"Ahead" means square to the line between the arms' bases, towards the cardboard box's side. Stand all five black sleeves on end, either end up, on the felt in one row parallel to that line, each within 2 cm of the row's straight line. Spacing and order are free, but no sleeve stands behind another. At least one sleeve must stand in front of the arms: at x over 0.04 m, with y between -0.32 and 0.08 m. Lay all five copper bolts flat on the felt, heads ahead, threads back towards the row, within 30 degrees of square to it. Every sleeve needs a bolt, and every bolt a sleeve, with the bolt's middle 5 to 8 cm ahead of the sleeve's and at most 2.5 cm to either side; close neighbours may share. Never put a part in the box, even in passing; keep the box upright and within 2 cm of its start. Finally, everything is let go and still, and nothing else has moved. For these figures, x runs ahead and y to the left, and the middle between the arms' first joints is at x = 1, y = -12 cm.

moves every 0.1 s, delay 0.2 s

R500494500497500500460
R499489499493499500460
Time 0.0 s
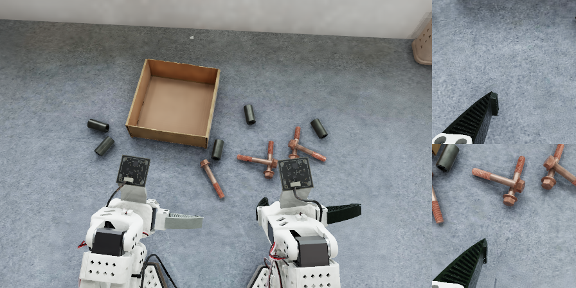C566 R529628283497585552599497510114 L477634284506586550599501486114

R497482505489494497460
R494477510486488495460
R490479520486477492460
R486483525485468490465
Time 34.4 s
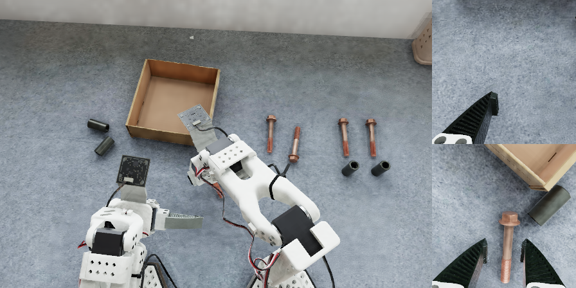C566 R502638297493599513587500549022 L477634284506586550599501486114

R506503502499503500478
R505501502499503499487
R504501501499502500492
R504502500499501499492
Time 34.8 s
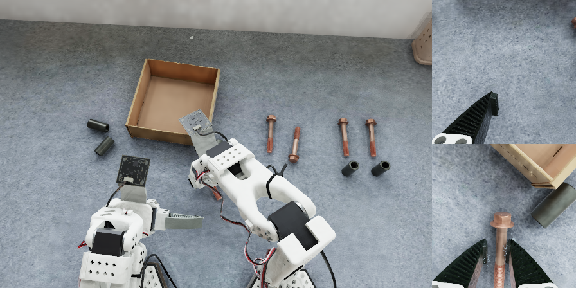C566 R502640297493599513587500549008 L477634284506586550599501486114

R504501500499501499492
R503501501
R503501501
R503501500
R502501500
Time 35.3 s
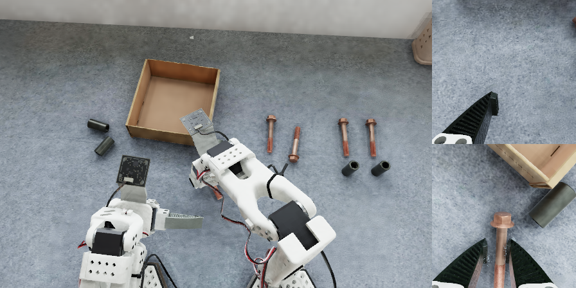C566 R503640297493599513588500548008 L477634284506586550599501486114

hold
hold
R504487498500502500492
R508474496500505500492
R522471511503520502492
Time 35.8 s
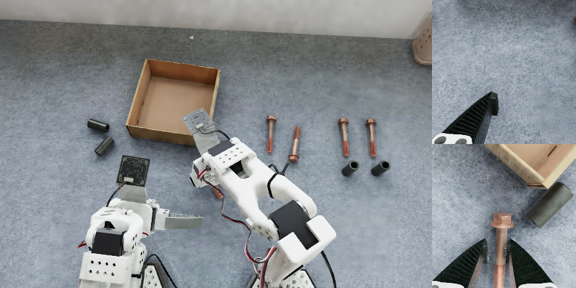C566 R503640297493599512588500547008 L477634284506586550599501486114

R535477525503535503492
R529492542503532503492
R517506552503523502492
R510515543502515501492
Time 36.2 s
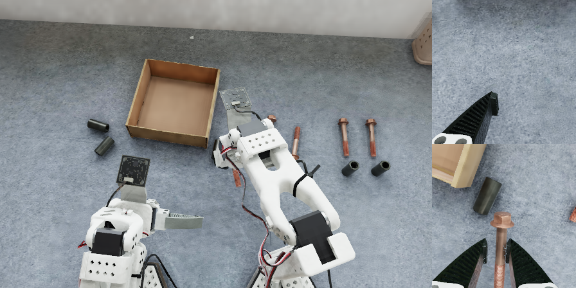C566 R514632303496599513599501516008 L477634284506586550599501486114

R506514534503509501492
R501514518502504501492
R500513506
R496506502502499500514
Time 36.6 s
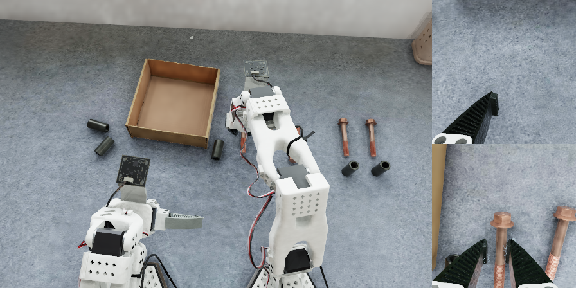C566 R519640318498599513600502496008 L477634284506586550599501486114

R494500501501498500514
R494500500500498500512
R496499501
R496500500
